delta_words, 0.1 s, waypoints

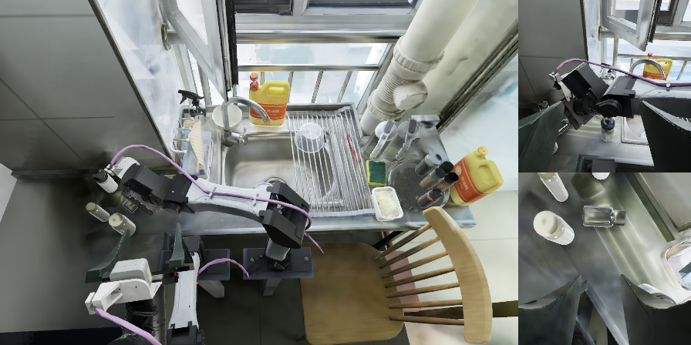R -308 773 337, -66 65 38, 49 -2 87, 44. L -182 503 150, -13 -18 97, 99 0 14, 87. Camera 962, 2 88 48, 100 -2 0

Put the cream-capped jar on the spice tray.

R left 42 down 8 near 25 tipnear 1 ccw 9 close 1 L down 1 away 1 tipnear 1 open 1
